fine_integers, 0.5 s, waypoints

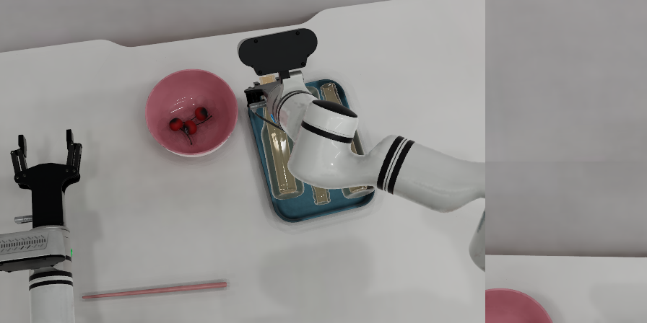R 532 -59 115, 57 4 -82, 6 -100 0, 27. L 497 286 126, 100 -3 -7, -4 -100 -6, 62. Camera 120 57 1033, 31 -6 -95, -18 -98 0
53203,-5950,11452,-29754,-819,-9369,2689,49695,28579,12588,-22748,1105,-21317,6200

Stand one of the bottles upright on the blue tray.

51495,-6244,17038,-30054,-820,-8607,2108,49695,28579,12588,-22748,1105,-21317,6200
